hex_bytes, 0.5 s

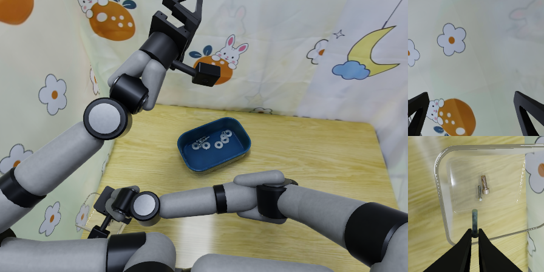R -253 748 216, -27 96 12, -89 -30 36, 7. L -27 283 449, 46 -8 88, -32 91 25, 89. Camera 830, 0 84 54, 100 0 0

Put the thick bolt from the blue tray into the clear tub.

8C184A9497FD82E7B8FFF80080080080080080002E
